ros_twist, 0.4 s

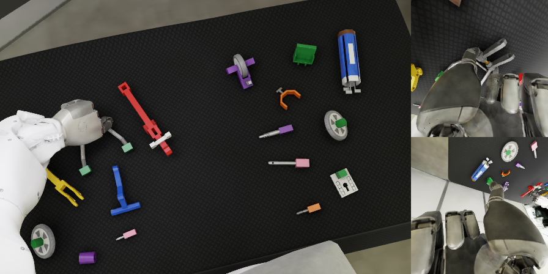R 469 -486 312, 27 -1 -96, -91 33 -26, 94, tips -57 -45 198, -59 -158 197, -20 -77 100, 0 -78 94, 18 -84 82. L 573 275 21, 43 12 -89, 31 -95 2, 56, tips -49 65 197, -50 135 198, -22 77 101, -3 78 96, 16 84 85. Camera 239 62 940, 25 -6 -97, -24 -97 0

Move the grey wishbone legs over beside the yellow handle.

right_twist: {linear: {x: 0.000, y: 0.000, z: 0.000}, angular: {x: 0.00, y: 0.00, z: 0.00}}
right_gripper: {position: 0.094}
right_thumb: {thumb_x: 0.000, thumb_y: 0.000, thumb_z: 0.000}
right_index: {index_x: 0.000, index_y: 0.000, index_z: 0.000}
right_middle: {middle_x: 0.000, middle_y: 0.000, middle_z: 0.000}
right_ring: {ring_x: 0.000, ring_y: 0.000, ring_z: 0.000}
right_little: {little_x: 0.000, little_y: 0.000, little_z: 0.000}
left_twist: {linear: {x: 0.001, y: 0.001, z: -0.001}, angular: {x: -0.02, y: 0.00, z: 0.02}}
left_gripper: {position: 0.073}
left_thumb: {thumb_x: -0.009, thumb_y: -0.021, thumb_z: 0.001}
left_index: {index_x: -0.006, index_y: 0.014, index_z: 0.000}
left_middle: {middle_x: 0.000, middle_y: 0.000, middle_z: 0.000}
left_ring: {ring_x: 0.000, ring_y: 0.000, ring_z: 0.000}
left_little: {little_x: 0.000, little_y: 0.000, little_z: 0.000}
